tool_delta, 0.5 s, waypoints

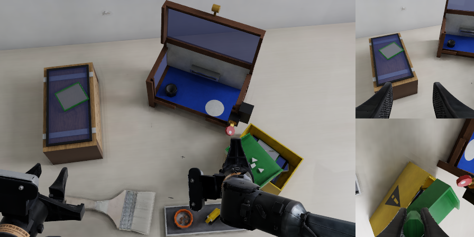R 122 811 278, 12 85 52, -4 -52 85, 15. L -223 669 227, 14 47 87, 99 2 -16, 42. Camera 950, 0 89 45, 100 0 0

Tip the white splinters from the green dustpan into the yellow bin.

R481499506521507506485 L500500500500500500501
